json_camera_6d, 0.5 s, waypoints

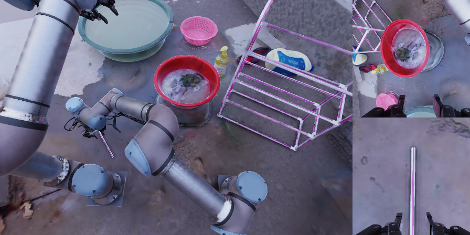R -466 104 1132, 3 54 84, -82 49 -29, 38. L -247 -379 699, 39 17 90, -85 45 28, 46. Camera 1128, 2 -48 -88
{"right": {"position": [-0.466, 0.104, 1.132], "rotation": [0.569, 0.685, -0.454, -0.822, 0.493, -0.286], "gripper": 0.038}, "left": {"position": [-0.247, -0.379, 0.699], "rotation": [0.364, 0.875, -0.319, -0.845, 0.454, 0.282], "gripper": 0.046}}

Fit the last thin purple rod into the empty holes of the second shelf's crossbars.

{"right": {"position": [-0.461, 0.139, 1.184], "rotation": [0.568, 0.683, -0.458, -0.822, 0.493, -0.284], "gripper": 0.038}, "left": {"position": [-0.247, -0.379, 0.699], "rotation": [0.364, 0.874, -0.321, -0.845, 0.455, 0.281], "gripper": 0.046}}
